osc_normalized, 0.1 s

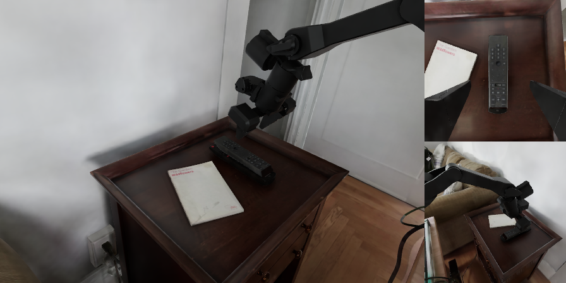R 523 -49 122, 36 -1 -93, -1 -100 0, 86. Camera 173 455 442, 59 -62 -51, -69 -72 7

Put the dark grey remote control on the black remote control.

[-0.029, -0.003, 0.043, 0.002, -0.015, -0.004, -0.99]
